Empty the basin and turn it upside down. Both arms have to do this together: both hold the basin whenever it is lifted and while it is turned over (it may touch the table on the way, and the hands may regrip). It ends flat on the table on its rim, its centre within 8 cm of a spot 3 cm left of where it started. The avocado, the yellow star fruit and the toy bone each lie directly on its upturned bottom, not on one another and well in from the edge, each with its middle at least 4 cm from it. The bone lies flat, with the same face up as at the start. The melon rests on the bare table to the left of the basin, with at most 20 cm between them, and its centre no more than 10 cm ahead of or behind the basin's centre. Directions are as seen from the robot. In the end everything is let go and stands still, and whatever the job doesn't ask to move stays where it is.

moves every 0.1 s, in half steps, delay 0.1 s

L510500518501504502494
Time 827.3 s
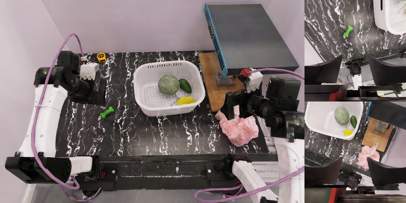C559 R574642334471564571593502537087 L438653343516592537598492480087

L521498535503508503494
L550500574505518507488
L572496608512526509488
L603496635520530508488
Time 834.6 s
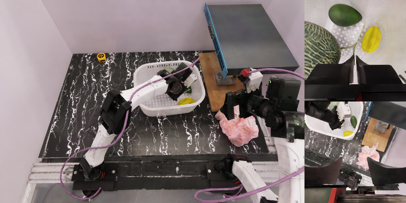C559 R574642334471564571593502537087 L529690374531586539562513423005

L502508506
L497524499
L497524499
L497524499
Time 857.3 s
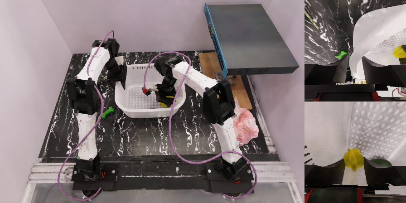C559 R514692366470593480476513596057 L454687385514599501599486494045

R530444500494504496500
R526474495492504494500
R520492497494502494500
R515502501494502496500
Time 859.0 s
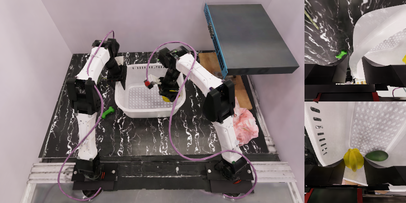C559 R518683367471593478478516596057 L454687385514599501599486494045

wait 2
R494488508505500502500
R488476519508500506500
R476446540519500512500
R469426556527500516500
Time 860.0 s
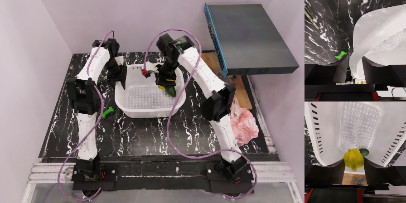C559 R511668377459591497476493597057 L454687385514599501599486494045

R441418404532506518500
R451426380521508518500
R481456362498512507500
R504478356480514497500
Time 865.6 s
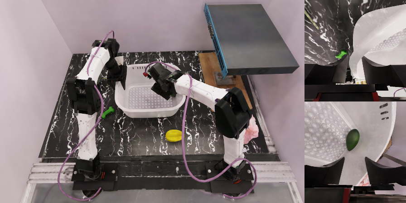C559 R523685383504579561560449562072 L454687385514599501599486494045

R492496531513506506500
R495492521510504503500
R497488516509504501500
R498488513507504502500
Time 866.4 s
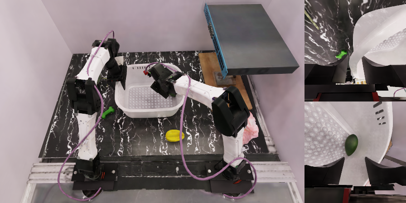C559 R522686387504576565563448557072 L454687385514599501599486494045

R498492505
R499494503
R499494503
R498496501
R498496501
hold
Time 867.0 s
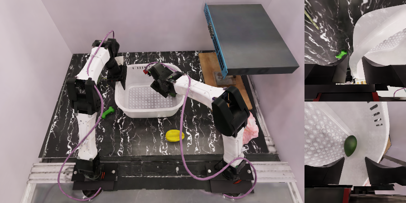C559 R522685387504575567564447556072 L454687385514599501599486494045

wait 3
R501512508
R500526519
R499548532
R498568543
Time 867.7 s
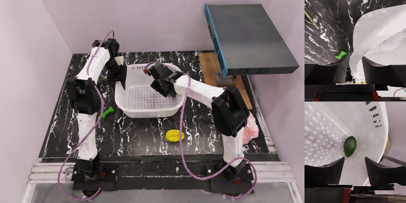C559 R522686389504574567564447556072 L454687385514599501599486494045

R498572541
R494566538
R494548530
R494540525
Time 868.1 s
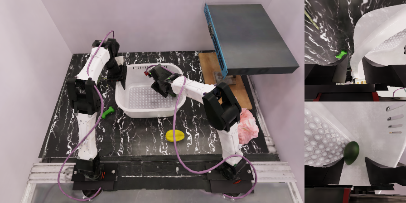C559 R522697394505575566563446556072 L454687385514599501599486494045

R495528517
R497520510
R497512503
R499510503
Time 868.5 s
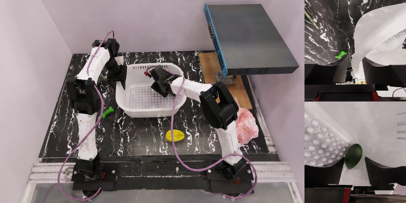C559 R522700397505574567563446555072 L454687385514599501599486494045

R498510501497498503494
R498510501497498503494
R499510498496498501488
R497508497498498501488
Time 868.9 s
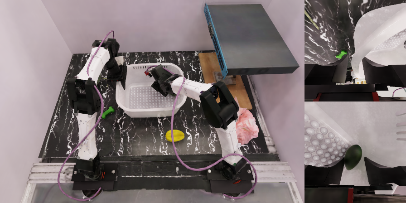C559 R522700397503574567564447556066 L454687385514599501599486494045

R499506496497500499488
R499504496499500498488
R499504496499500498488
R501504496499500498488
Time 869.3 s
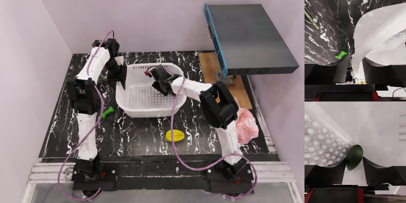C559 R522700397503575567564447556056 L454687385514599501599486494045

R501502496499500498488
R501502497499500498494
R501502496499500498494
R501502497499500498494
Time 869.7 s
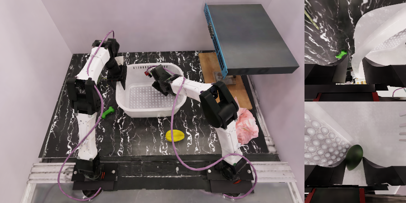C559 R522700397503575567564447556055 L454687385514599501599486494045

R501502497499500498504
R502490493
R502476487
R503450478
R505424466
R504402458
R502378459
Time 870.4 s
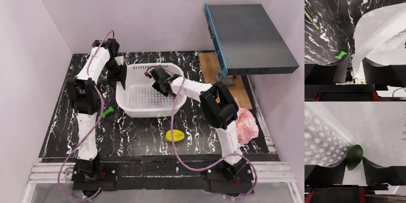C559 R522700395504576564562448558055 L454687385514599501599486494045

R499376473508504506500
R500388481512504509500
R502416487509506507500
R505440490506504506500
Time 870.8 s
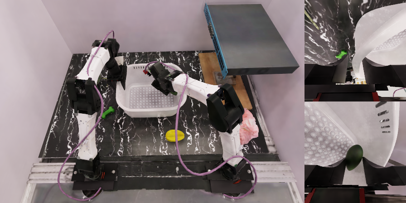C559 R522689391504577564562448559055 L454687385514599501599486494045

R502452493506504504500
R499452496508504506500
R497452499509504507500
R496450501509504507500
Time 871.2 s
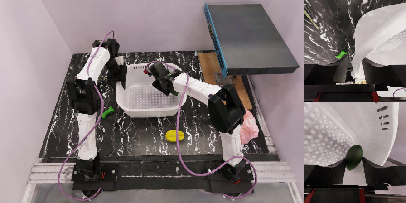C559 R523689390505577563561448559055 L454687385514599501599486494045

R496452501509502507500
R495458504508502506500
R498474501506502504500
R498496501
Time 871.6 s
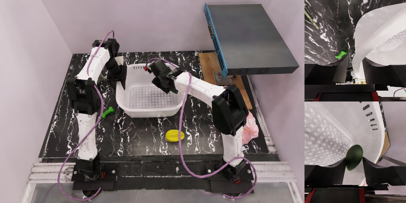C559 R522682390503575566564447556055 L454687385514599501599486494045

R501512497
R502516499
R502516499
R502514499
R502514499
R502514499
R502514499
R502514499
R502514499
R501496497
R500478494
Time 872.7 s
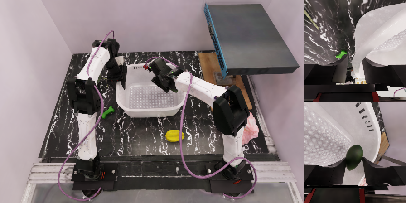C559 R522681390503574567565447555055 L454687385514599501599486494045

R492436484497496499500
R482394479498492501500
R446378449496472506500
R417380417490454508500
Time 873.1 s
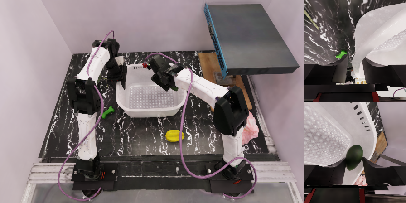C559 R520674389503575566563447557055 L454687385514599501599486494045

R396410380480432509500
R384418359476418511500
R386426347474410518500
R393430343473406520500
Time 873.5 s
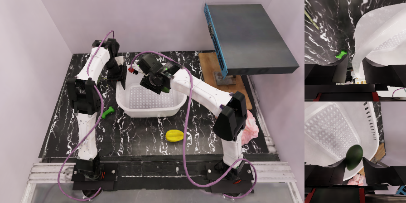C559 R504664374483580557545455577055 L454687385514599501599486494045

R406444332469402526500
R418454323462398530500
R442480325455398535500
R464504328449398537500
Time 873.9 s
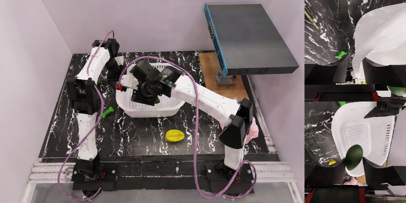C559 R491659352456584531511471595055 L454687385514599501599486494045

R471554353468394535500
R459584379491390539500
R446600413527392539500
R431594444553398543500
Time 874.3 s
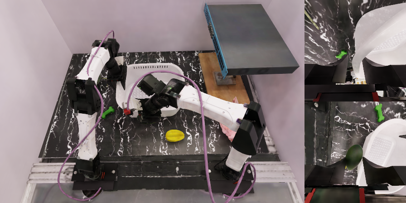C559 R491674331446584492469489595055 L454687385514599501599486494045

R425576461567410546500
R426560476570420547500
R437540495558444543500
R444528509545462537500
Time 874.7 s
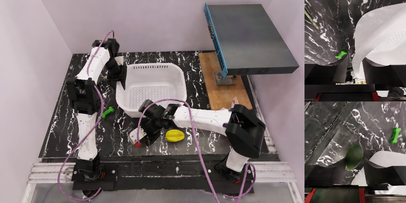C559 R488697322444582486436468570055 L454687385514599501599486494045

R452512515530478530500
R462514512517486524500
R473510503510488516500
R480504497504490511500
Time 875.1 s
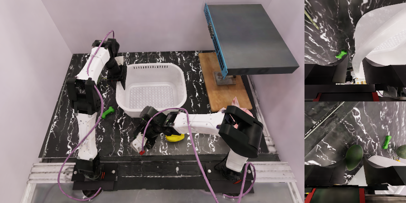C559 R484701324437578492433453558055 L454687385514599501599486494045

R483494495503492509516
R489494493501492508516
R491496493500494506513
R492498490498494505500
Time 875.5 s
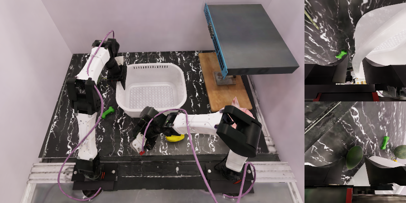C559 R482701325436576493434450556069 L454687385514599501599486494045

R494500489498494505500
R496500489497494503500
R498500488497494503500
R497500492
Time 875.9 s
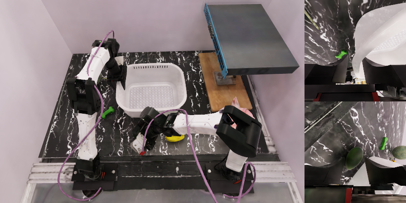C559 R482701324434575492434448555070 L454687385514599501599486494045

R498500494
R506482498
R515466501
R530434494500500494500
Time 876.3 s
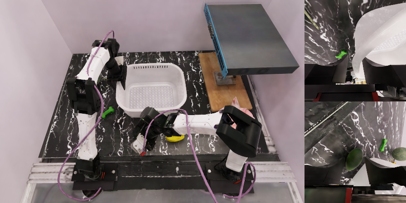C559 R482701323434574490434448554070 L454687385514599501599486494045

R540398486500500489500
R540382458501496478494
R537380436504494469494
R550404425502500453488
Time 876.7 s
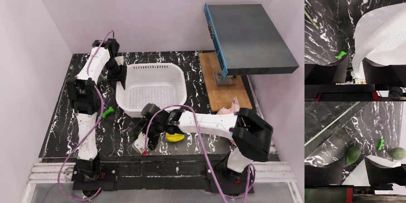C559 R484689320437577488430451552067 L454687385514599501599486494045

R573428430498512439488
R593432480489544434488
R602430523483568434490
R601440570474594439493
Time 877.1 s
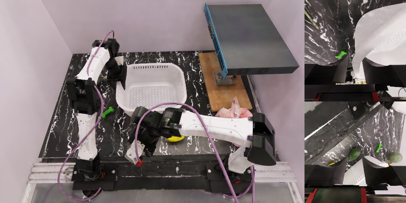C559 R486673309451586487423465553051 L454687385514599501599486494045

R605454599467612444500
R610466618464624451500
R608468619463628460500
R605470611463628468500
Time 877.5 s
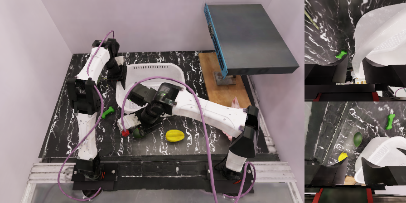C559 R494665324463593493453488588046 L454687385514599501599486494045

R601470606463626475500
R601474604465626480500
R602476602467628484500
R604480597470628487500
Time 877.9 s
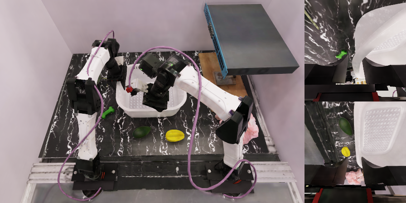C559 R506661344468595499511505599046 L454687385514599501599486494045

R604482595473628490500
R607486592478628491500
R609490593482630491500
R612496594488630489500
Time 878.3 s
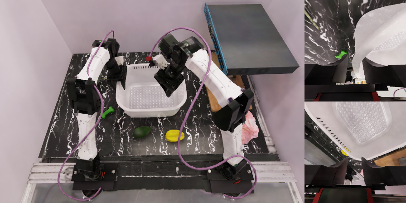C559 R519659362470595507566515574046 L454687385514599501599486494045

R611502597492628490500
R591522584497608491500
R574540571499588492500
R545546548501558491500
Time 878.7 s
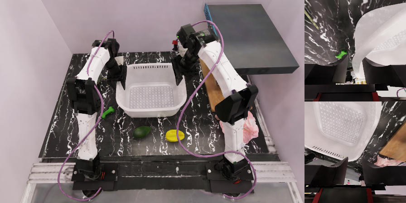C559 R533661375478596516595517527046 L454687385514599501599486494045

R525542534504536492500
R516514526509522495500
R516500520511514494500
R520488514509512495500
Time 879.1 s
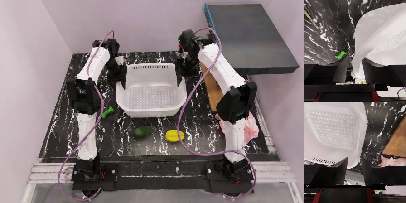C559 R535669379482597517598516512046 L454687385514599501599486494045

R522486509508510493500
R523486505506510494500
R523486505506508494500
R522484503504508494500
